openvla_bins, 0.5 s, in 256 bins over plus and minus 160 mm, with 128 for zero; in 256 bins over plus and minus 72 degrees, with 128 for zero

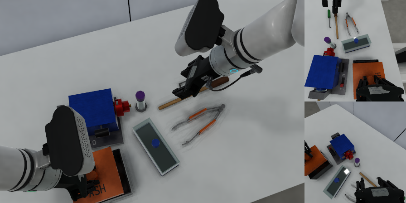R 67 -42 601, -39 21 90, 39 -84 37, 40. L -127 154 565, 29 29 91, 32 87 -38, 20. Camera 679, 0 -40 -92

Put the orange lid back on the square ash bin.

128 128 128 128 128 128 166 134 127 133 128 128 128 38
